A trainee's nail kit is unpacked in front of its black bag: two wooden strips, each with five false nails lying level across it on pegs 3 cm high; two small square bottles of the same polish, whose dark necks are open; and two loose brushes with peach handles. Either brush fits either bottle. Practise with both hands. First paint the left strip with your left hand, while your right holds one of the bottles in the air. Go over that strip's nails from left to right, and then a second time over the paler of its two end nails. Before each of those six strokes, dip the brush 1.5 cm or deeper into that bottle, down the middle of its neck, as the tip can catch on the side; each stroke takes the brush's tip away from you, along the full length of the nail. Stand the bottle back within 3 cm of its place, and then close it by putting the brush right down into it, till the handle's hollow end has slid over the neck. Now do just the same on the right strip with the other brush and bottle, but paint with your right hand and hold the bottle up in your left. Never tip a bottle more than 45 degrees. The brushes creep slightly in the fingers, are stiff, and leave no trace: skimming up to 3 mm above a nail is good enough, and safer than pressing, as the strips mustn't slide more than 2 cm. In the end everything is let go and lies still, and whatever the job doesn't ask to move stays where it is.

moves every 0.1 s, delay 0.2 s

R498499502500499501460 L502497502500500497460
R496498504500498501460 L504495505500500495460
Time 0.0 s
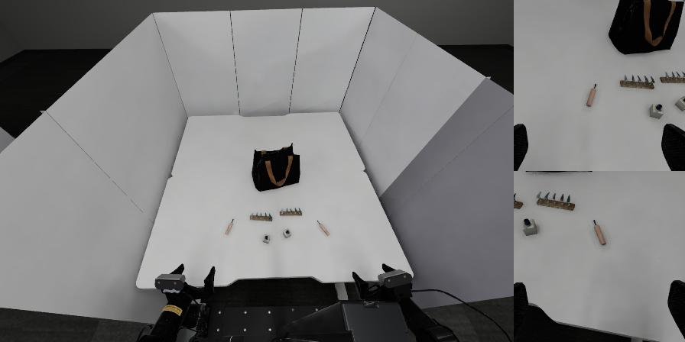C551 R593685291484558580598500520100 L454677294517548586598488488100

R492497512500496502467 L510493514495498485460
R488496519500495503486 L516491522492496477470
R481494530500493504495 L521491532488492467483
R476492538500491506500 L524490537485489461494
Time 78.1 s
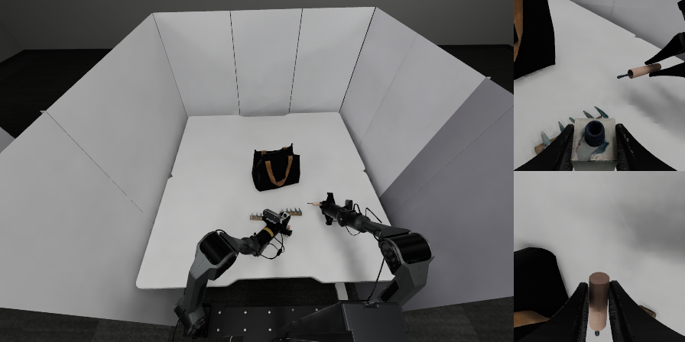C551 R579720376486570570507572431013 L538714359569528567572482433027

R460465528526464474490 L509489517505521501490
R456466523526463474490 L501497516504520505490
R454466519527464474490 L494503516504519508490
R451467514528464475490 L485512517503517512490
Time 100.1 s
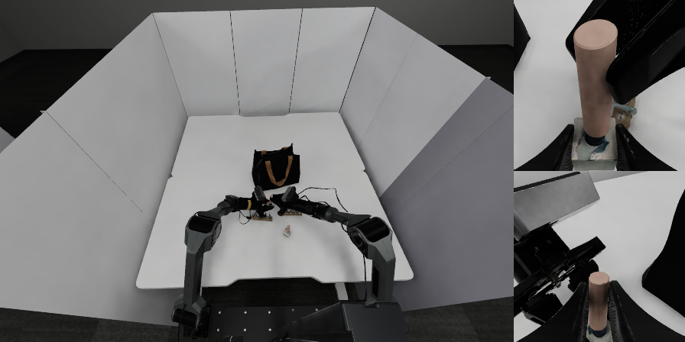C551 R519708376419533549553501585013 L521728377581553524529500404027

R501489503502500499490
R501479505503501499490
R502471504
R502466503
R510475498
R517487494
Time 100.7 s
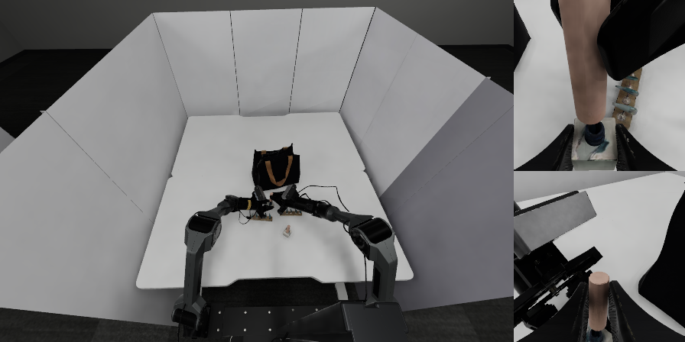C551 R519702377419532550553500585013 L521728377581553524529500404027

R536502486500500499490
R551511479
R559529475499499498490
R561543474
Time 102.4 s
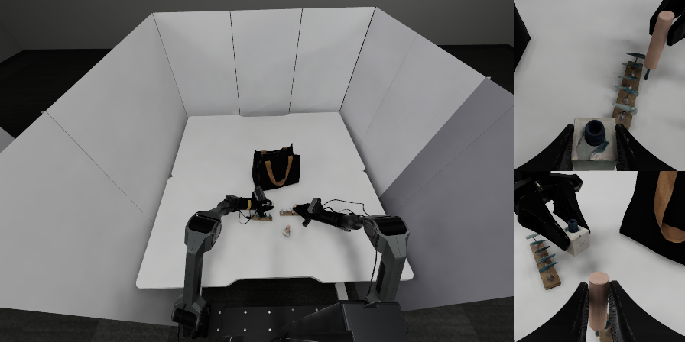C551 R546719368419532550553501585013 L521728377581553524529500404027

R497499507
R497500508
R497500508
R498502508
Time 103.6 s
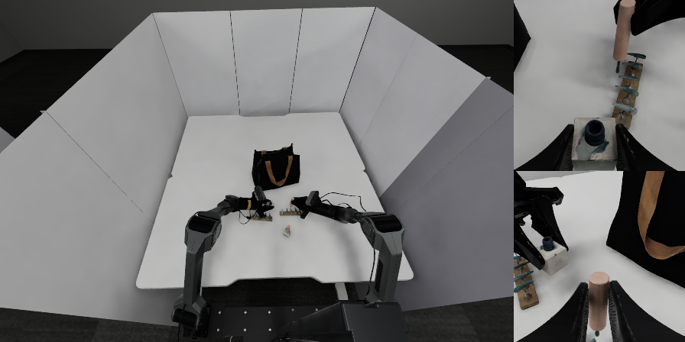C551 R545717378419530551553501585013 L521728377581553524529500404027

R496460500
R482448499
R468445498500501499490
R451464496499500499490
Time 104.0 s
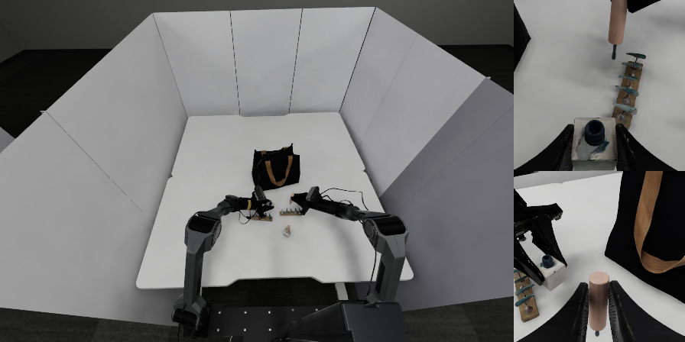C551 R543707379419530550553500585013 L521728377581553524529500404027

R443483495498500498490
R450496497
R460500500498502499490
R477508500498503499490
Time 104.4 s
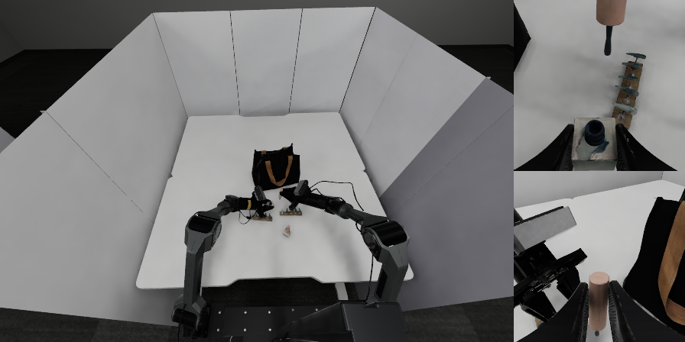C551 R525697376418530548550499586013 L521728377581553524529500404027

R490515500498503499490
R498515501
R500514501
R500510499
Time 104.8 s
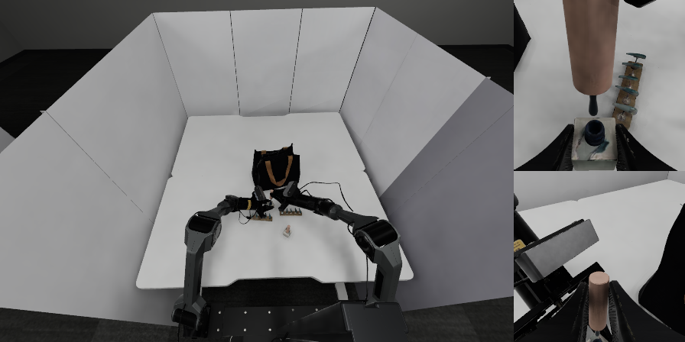C551 R519700377419531549552501585013 L521728377581553524529500404027

R500507498
R500505498
R500504498
R500505498
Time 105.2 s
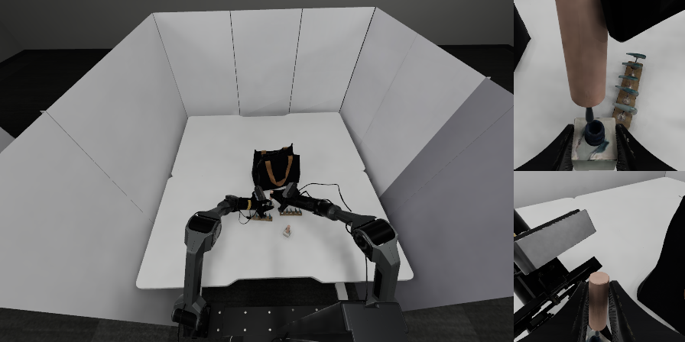C551 R519701377419531550553501585013 L521728377581553524529500404027

R500504498
R501504499
R501503500
R501502500
hold
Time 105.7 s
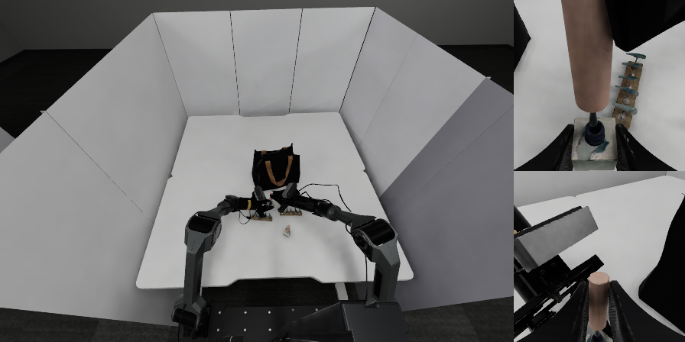C551 R519702377419532550553501585013 L521728377581553524529500404027

hold
hold
hold
R500501500
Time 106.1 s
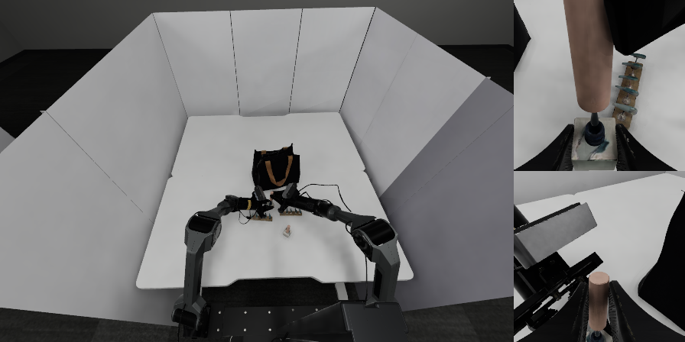C551 R519702377420532550553501585013 L521728377581553524529500404027

hold
R499506500
R499510500
R499513500
R499513499
R499509499
R499505499
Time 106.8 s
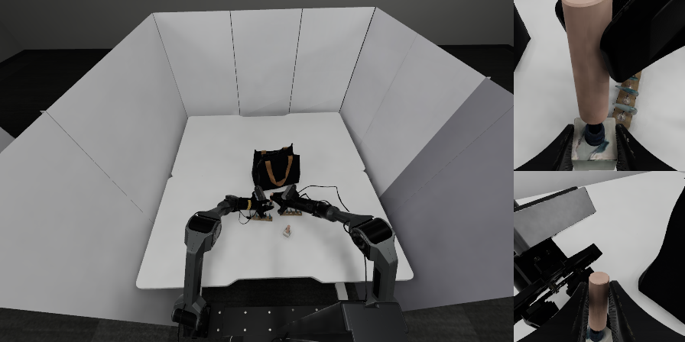C551 R519707377420534550554501584013 L521728377581553524529500404027

hold
hold
R499498500
R499498500
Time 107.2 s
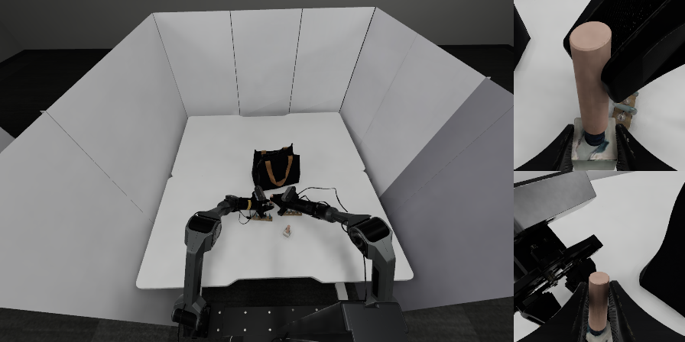C551 R519709376420534550554501584013 L521728377581553524529500404027

hold
hold
hold
hold
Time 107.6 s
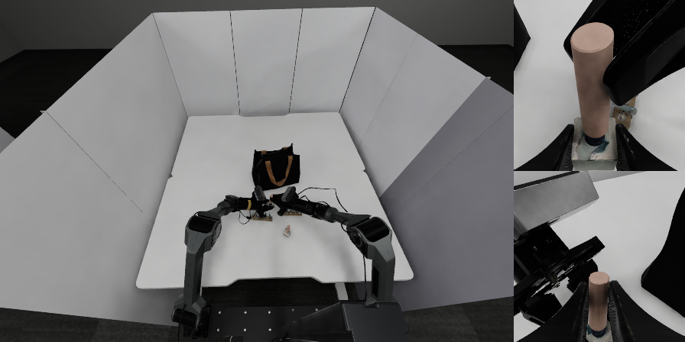C551 R519709376420533550553501585013 L521728377581553524529500404027

hold
R501490503501500499490
R501481505503500499490
R501472504
R502466503
R507473500
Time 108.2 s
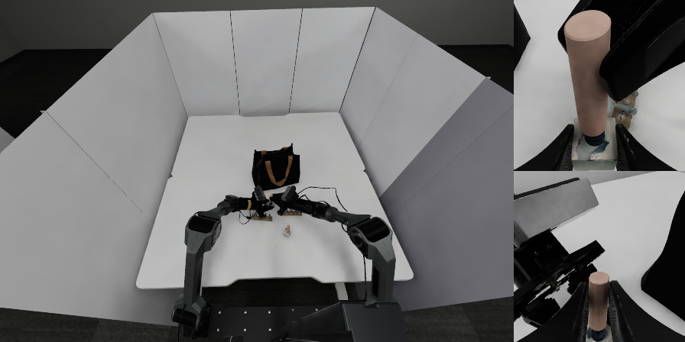C551 R518706377419532550553501585013 L521728377581553524529500404027

R512483498
R529493493
R543499486
R555509481499500499490
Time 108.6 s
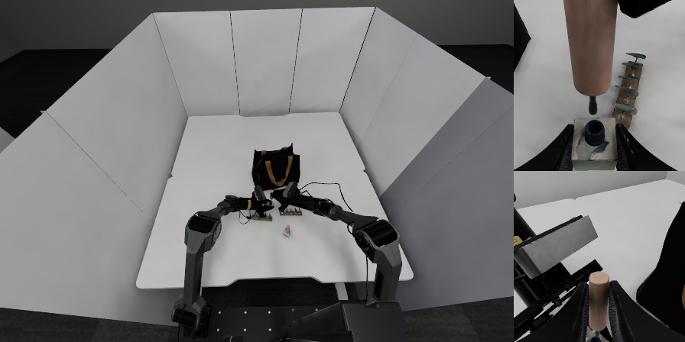C551 R521699376419531550553500585013 L521728377581553524529500404027

R559517478499499498490
R559531477
R558540477
R544538483502499500490
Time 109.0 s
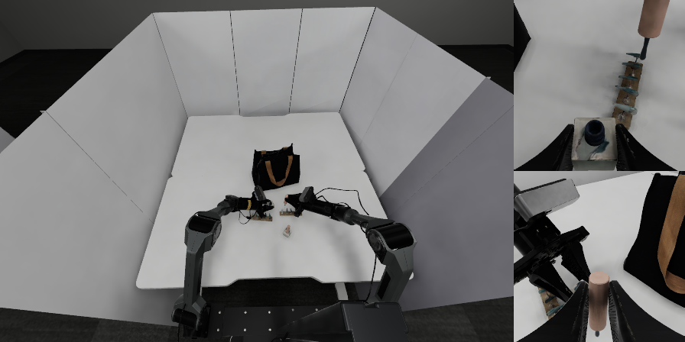C551 R541705370420533550554502584013 L521728377581553524529500404027

R532537489501500501490
R513525497
R500514504501498500490
R496506506
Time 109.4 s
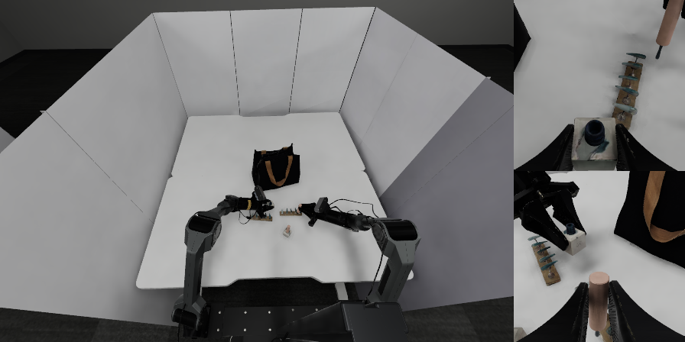C551 R553717366420532550553501585013 L521728377581553524529500404027

R496503506
R497501503
R497500501
R497499501
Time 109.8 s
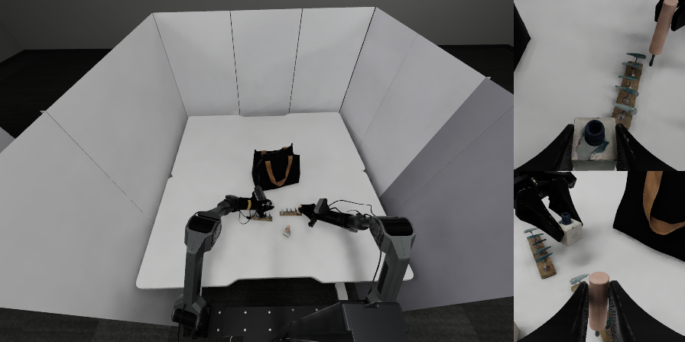C551 R552719367420532550553501585013 L521728377581553524529500404027

R498499501
R498499501
hold
hold
hold
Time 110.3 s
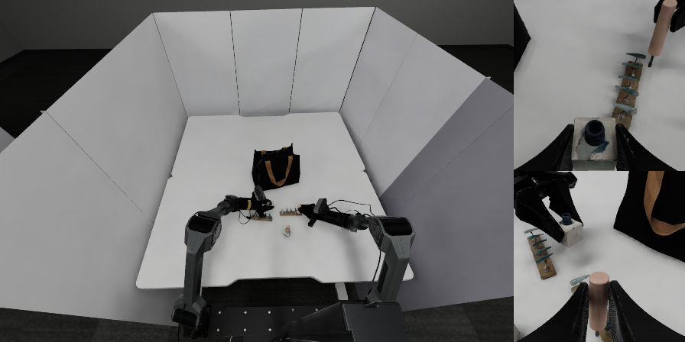C551 R552719368419532550553501585013 L521728377581553524529500404027

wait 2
R500500502
R500500504
R499500506
R499500507
R499500508
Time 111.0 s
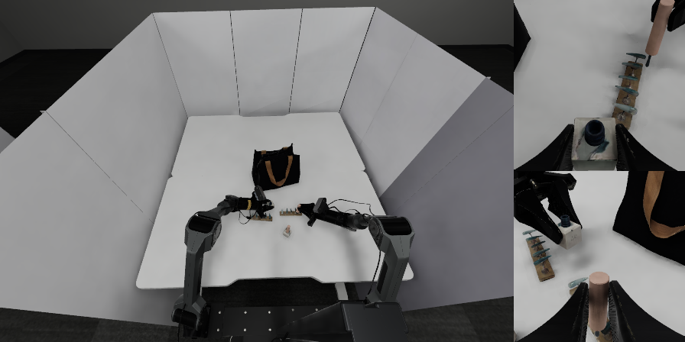C551 R552719369419531550553500585013 L521728377581553524529500404027

R500501509
R500502508
R499503507
R499503507
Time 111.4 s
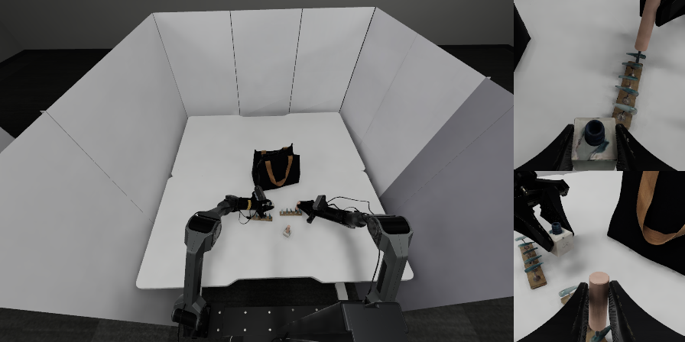C551 R551717373419530551554500584013 L521728377581553524529500404027

R499503507
R499504507
R499504507
R499504507
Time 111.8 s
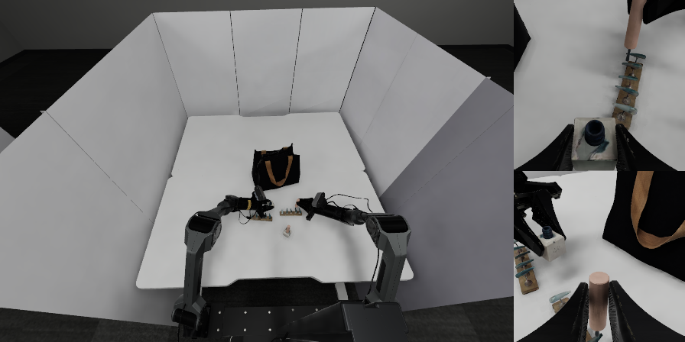C551 R551717376419530551553500585013 L521728377581553524529500404027

R499503507
R500487505
R500472503500499499490
R492456500
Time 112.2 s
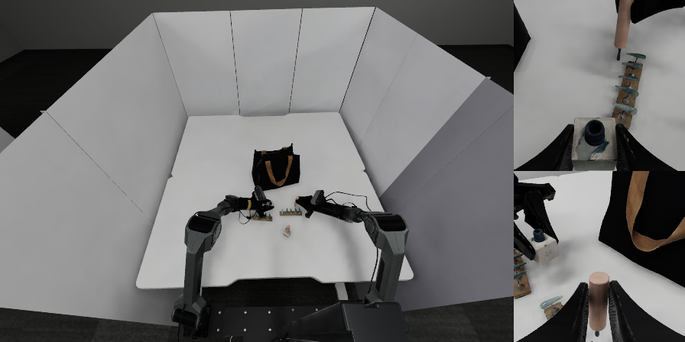C551 R550717378419530551553501585013 L521728377581553524529500404027

R484445498
R466453497499500499490
R452464497498501499490
R443483497
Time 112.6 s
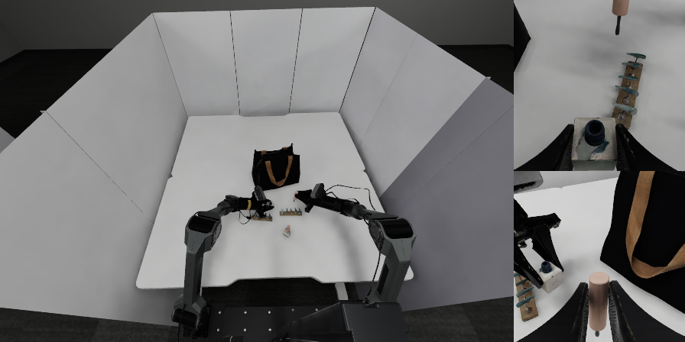C551 R545702379419529550552500585013 L521728377581553524529500404027

R441494498
R452498500
R462501501
R479509501
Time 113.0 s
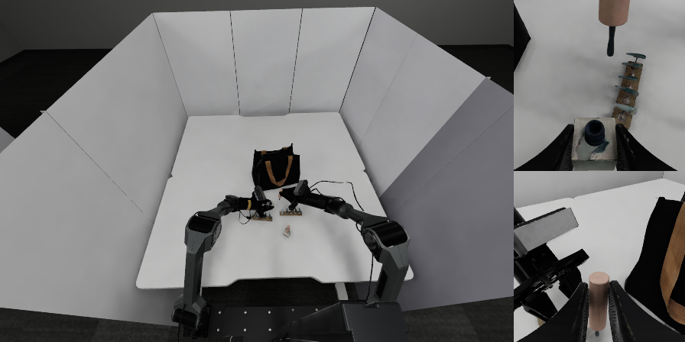C551 R524697376418530548551501586013 L521728377581553524529500404027

R491514501499502499490
R499514502
R501512502499501498490
R501507500
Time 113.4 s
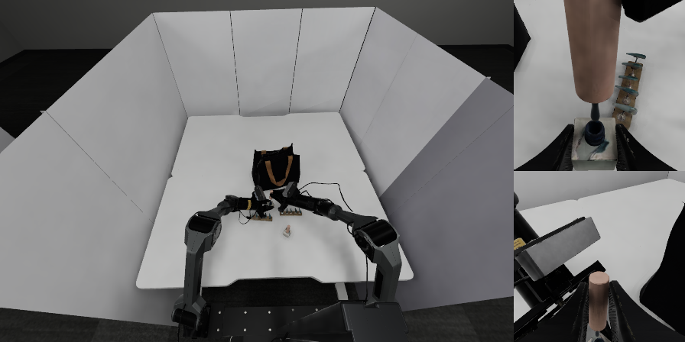C551 R519701377419531549552501585013 L521728377581553524529500404027

R501504500
R502502500
R502502500
R502502500
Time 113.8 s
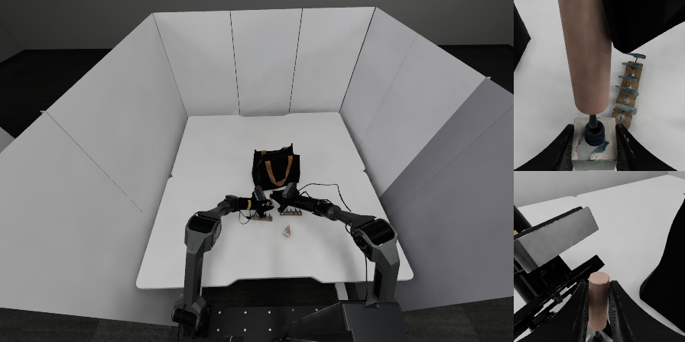C551 R519702377419532549552501585013 L521728377581553524529500404027

R502502500
R502502500
R502502500
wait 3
R501502499
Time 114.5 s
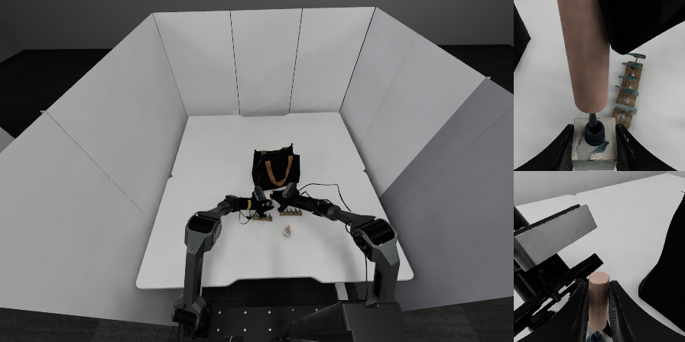C551 R519702377419532549553501585013 L521728377581553524529500404027

R501503499
R500507499
R500510499
R499513500
R499515500
R499512501
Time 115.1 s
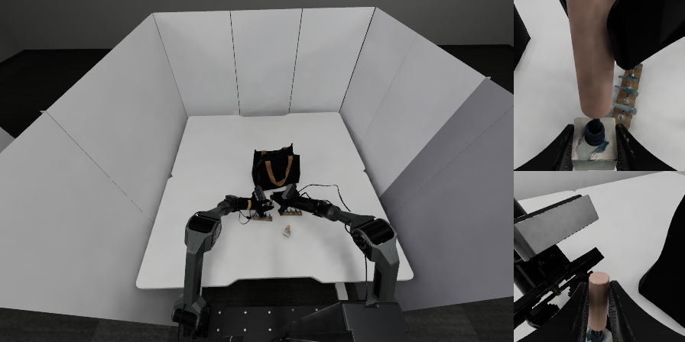C551 R519705376420533549552500585013 L521728377581553524529500404027

R499508500
R499503500
hold
hold
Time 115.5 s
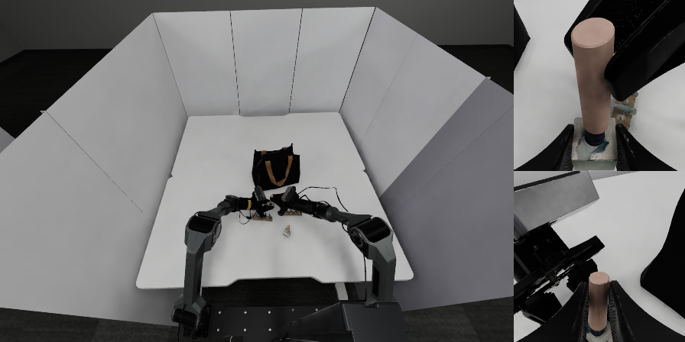C551 R519708376420534549552500585013 L521728377581553524529500404027

hold
R498490503501501502490
R497480505502501501490
R498471505
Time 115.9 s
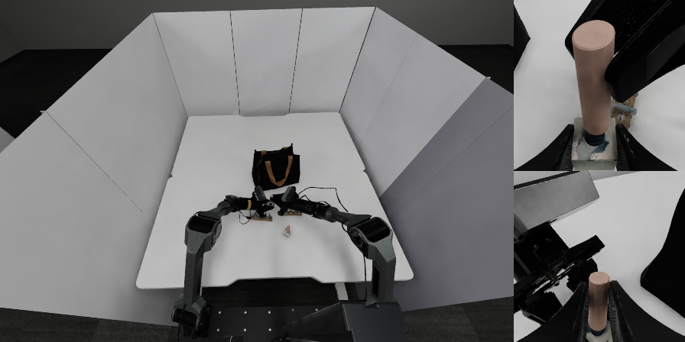C551 R519708376420534549553500585013 L521728377581553524529500404027

R498463504
R506471500
R513482497
R531492491
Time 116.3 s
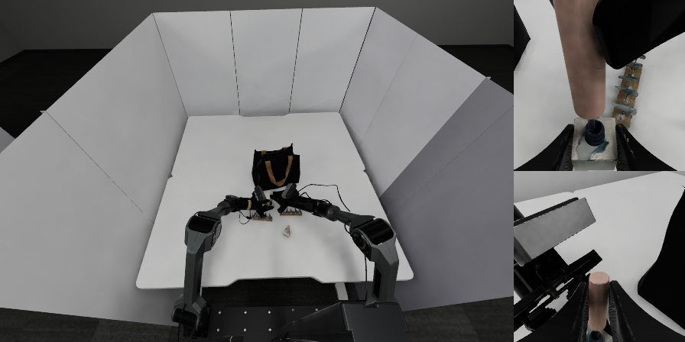C551 R519701377420532550553501585013 L521728377581553524529500404027

R548498486
R560501481
R564503479
R564520478501498500490
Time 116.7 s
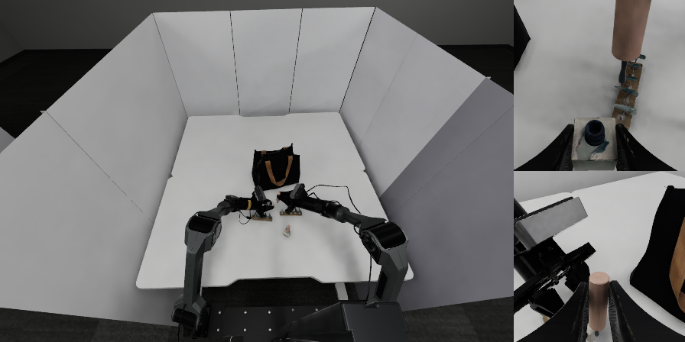C551 R532701373420533551554501584013 L521728377581553524529500404027

R562536478
R550541483501499500490
R537540488501500501490
R518527497501498501490
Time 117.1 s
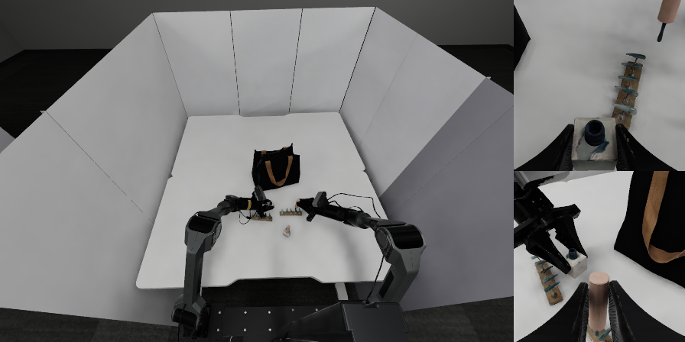C551 R553710367420533551555502584013 L521728377581553524529500404027

R505515504502497500490
R498507506501497500490
R497503506
R497501503
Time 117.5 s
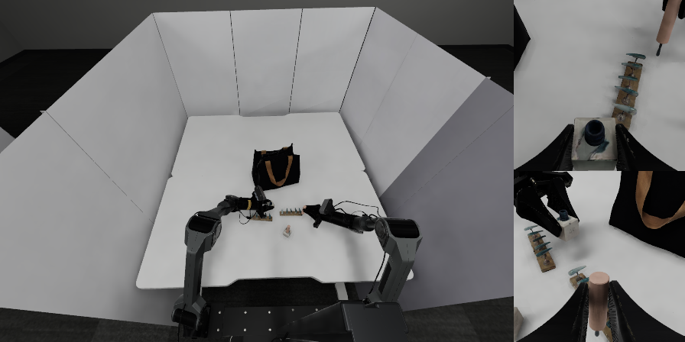C551 R557718367420532551554502584013 L521728377581553524529500404027

R498500501
R498499500
R498498500
R498498500
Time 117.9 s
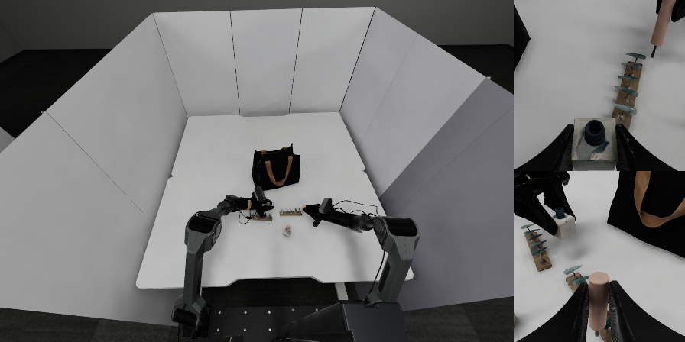C551 R557719367420532551554502584013 L521728377581553524529500404027

R498499500
hold
hold
hold
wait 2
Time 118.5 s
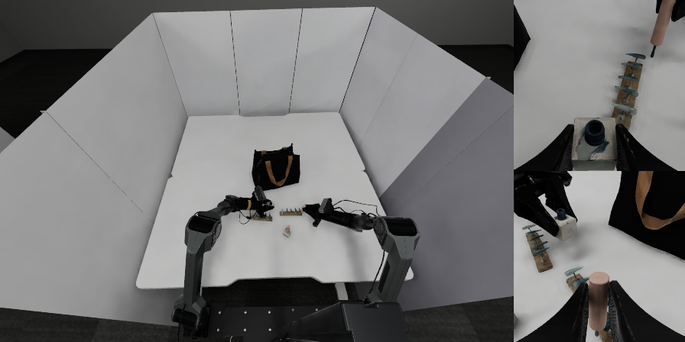C551 R557719367419532550553502585013 L521728377581553524529500404027

R500500502
R499499503
R499499506
R499499508
R499499510
R499500510
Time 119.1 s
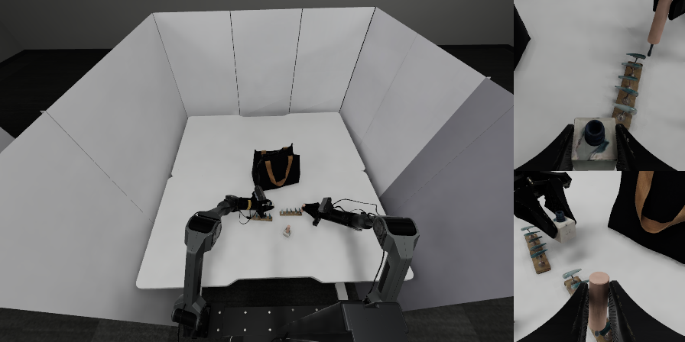C551 R557718369419531550552500585013 L521728377581553524529500404027

R499501510
R500502510
R500502510
R500503511
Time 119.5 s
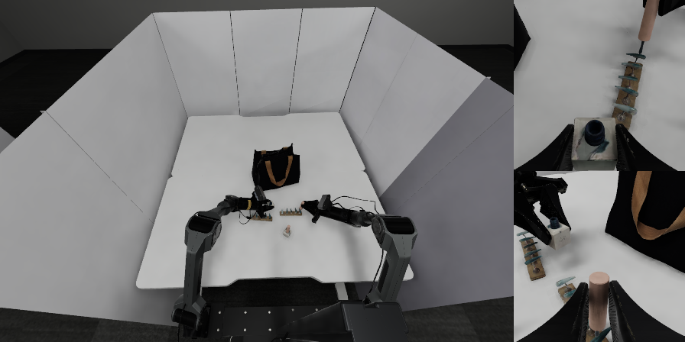C551 R556717372418530549552500586013 L521728377581553524529500404027

R500503511
R500504511
R500499511499501499490
R500493511500501499490
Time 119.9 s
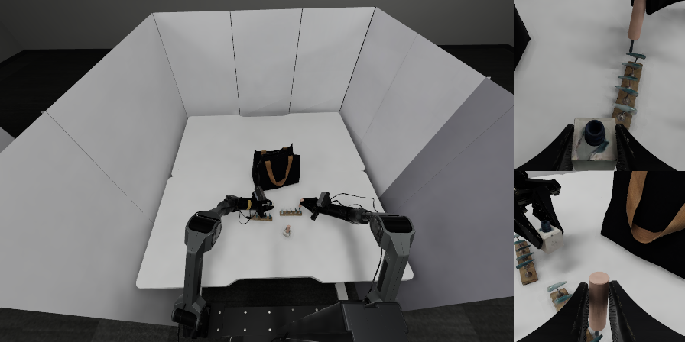C551 R556717375418530549552500586013 L521728377581553524529500404027

R500479507
R500466504
R488452502
R476444502500503500490
